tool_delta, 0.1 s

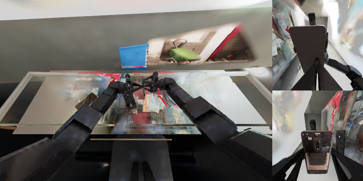R 43 483 337, -100 1 1, 1 100 -1, 72. L 21 466 305, 100 -1 2, -1 -100 -3, 0. Base. Camera 611, -2 86 51, 100 2 0

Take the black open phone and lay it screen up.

R499498503501500499459 L493492503500499497499 B500500500
